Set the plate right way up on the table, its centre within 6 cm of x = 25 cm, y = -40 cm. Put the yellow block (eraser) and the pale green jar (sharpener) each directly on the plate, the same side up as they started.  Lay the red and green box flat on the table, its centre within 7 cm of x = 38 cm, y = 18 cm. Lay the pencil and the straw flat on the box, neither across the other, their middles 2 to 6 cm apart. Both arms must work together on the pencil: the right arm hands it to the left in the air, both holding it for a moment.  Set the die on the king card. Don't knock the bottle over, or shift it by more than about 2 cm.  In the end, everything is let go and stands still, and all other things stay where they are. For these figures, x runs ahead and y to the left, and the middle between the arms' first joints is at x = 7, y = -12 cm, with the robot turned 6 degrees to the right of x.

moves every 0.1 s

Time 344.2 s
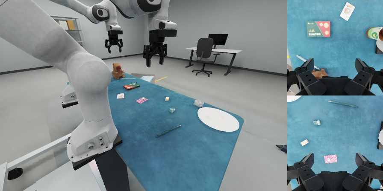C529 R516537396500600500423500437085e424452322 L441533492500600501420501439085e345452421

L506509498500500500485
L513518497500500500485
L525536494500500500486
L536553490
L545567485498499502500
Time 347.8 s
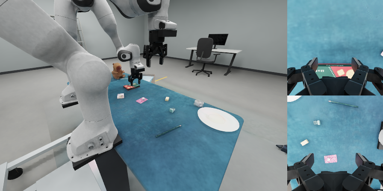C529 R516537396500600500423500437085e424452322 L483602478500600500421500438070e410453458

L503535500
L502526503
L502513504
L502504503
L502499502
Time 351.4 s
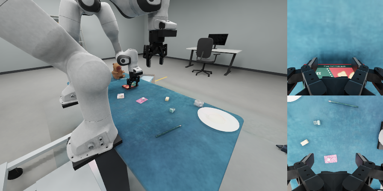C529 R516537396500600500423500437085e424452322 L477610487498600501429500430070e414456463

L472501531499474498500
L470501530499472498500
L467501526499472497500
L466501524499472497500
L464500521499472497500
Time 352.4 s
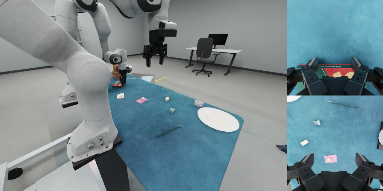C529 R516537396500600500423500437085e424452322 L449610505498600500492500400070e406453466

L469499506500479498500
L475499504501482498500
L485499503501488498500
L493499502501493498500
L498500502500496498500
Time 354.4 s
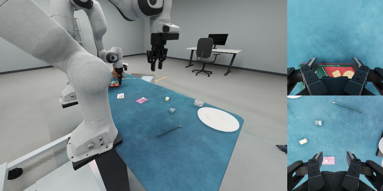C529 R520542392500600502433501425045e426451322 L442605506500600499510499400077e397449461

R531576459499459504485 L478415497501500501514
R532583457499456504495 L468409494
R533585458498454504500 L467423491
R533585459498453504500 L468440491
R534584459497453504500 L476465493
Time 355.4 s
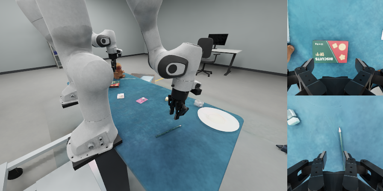C529 R542595360493600500538503408035e468446344 L431576505500600500510500401085e363444438

R519534485495483502500 L500499502
R512519494497491501500 L503498500
R507509500498496501500 L503498500
R503504503 L503498501
R502503503 L502498501
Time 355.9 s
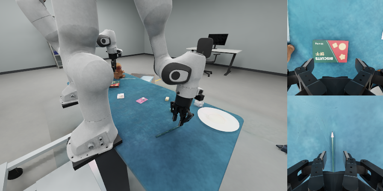C529 R546601357492600496547500412035e477449353 L432576505500600500510500401085e363444438

R500504502 L501499502
R500504502
R500504501
R500504500
R501503499
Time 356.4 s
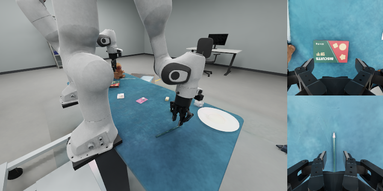C529 R545601358492600496548500412035e477449353 L432575505500600500510500401085e363444438

R501502499
hold
hold
hold
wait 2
R500502501
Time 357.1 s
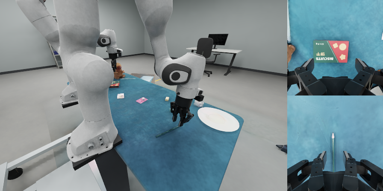C529 R546602357492600495548500412035e479450354 L432575505500600500510500401085e363444438

R501505502
R501507502
R502509501
R503510501
R503510500
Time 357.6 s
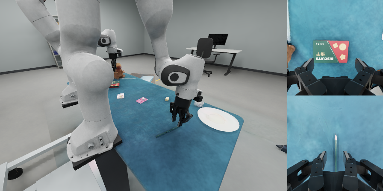C529 R545604359491600496548501412035e480451356 L432575505500600500510500401085e363444438

R503511499
R503511497
R503510496
R503510495
R504510495
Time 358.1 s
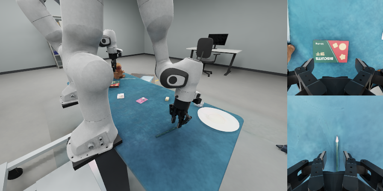C529 R545607360491600496548500412035e483453360 L432575505500600500510500401085e363444438

R504509496
R503510496
R503510496
R503510496
R503509496
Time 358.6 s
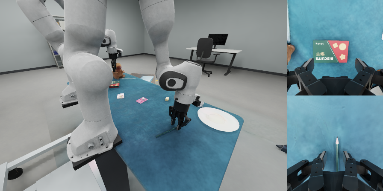C529 R545611360491600495548500412035e486454362 L432575505500600500510500401085e363444438

R504508496
R504508496
R500500500
R500500500500500500500
R500499500
R499498500
R499497500
R499496499
R498495499
R498494499
R498493499
R498493498
R497492498
R497491498
R497490498
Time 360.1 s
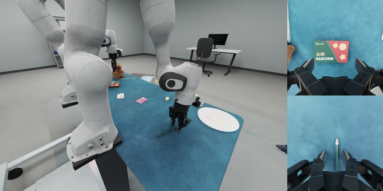C529 R545611360491600496548501412035e486455362 L432575505500600500510500401085e363444438

R497490498
R497490498
R497490498
R497490497
R496491499
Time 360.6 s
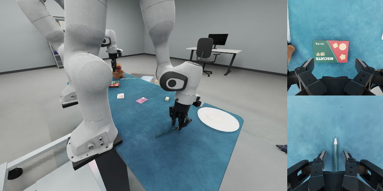C529 R546610359491599495549500413035e486454361 L432575505500600500510500401085e363444438

R495492501
R495495502
R495497501
R497500500
hold
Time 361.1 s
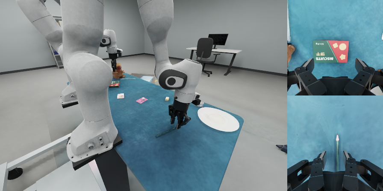C529 R544608359491600496548501412035e483453359 L432575505500600500510500401085e363444438

R501502499
R502502499
R502502499
R503502499
R503501499
R503501499
R503501499
R502501499
R502501499
R502501500
R502501500
R502502500
R501502500
R501502499
R500502499
R500502499
R500502499
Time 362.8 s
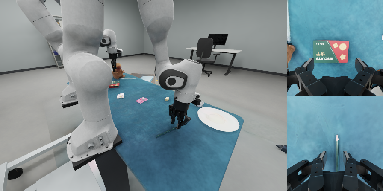C529 R544608359491600496548501412035e483453359 L432575505500600500510500401085e363444438

hold
hold
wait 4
R500503501
R500507501
R500507501
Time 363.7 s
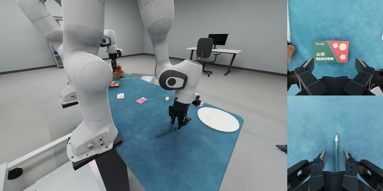C529 R544609359491599495548500412035e484453360 L432575505500600500510500401085e363444438

R501506501
R501505501
R501503501
R501502501
R501501502
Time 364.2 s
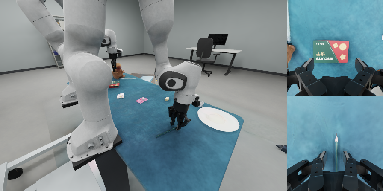C529 R544610359491599495548500412035e485454361 L432575505500600500510500401085e363444438

hold
hold
hold
hold
hold
